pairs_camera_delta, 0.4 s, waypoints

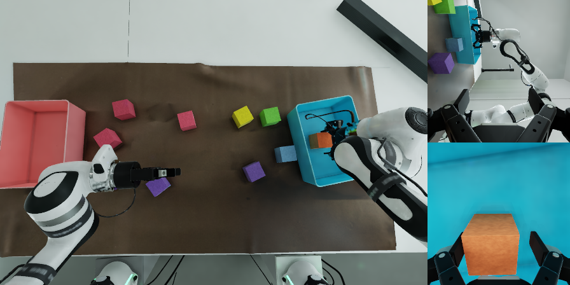R 461 1 743, -3 14 99, 6 99 -14, 88. L -98 83 498, 100 -5 4, 3 -13 -99, 88. Camera 772, 3 -13 -99

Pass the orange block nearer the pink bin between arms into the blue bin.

R: position x=-1 y=-8 z=-50 rotation rx=+0.2 ry=+0.1 rz=+0.1 | L: position x=+0 y=+0 z=-1 rotation rx=+0.2 ry=+0.0 rz=+0.0
